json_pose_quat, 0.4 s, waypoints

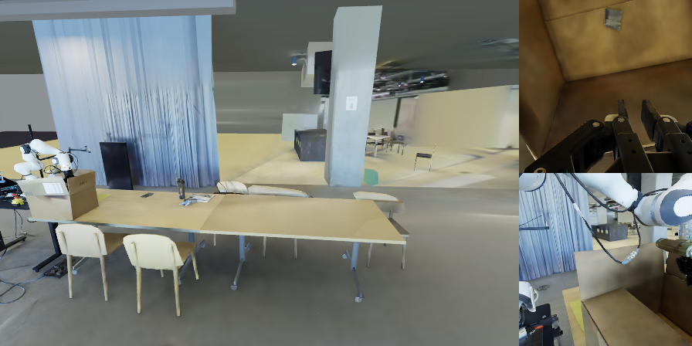R 698 -194 312, 13 -5 -99, 17 98 -2, 20. Camera 2949 -2300 1130, -14 95 -27, 99 14 0
{"arm": {"position": [0.698, -0.194, 0.312], "rotation": [0.066, 0.087, 0.994, -0.018], "gripper": 0.020}}

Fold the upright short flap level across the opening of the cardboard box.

{"arm": {"position": [0.743, -0.175, 0.448], "rotation": [0.264, -0.015, 0.964, 0.008], "gripper": 0.003}}
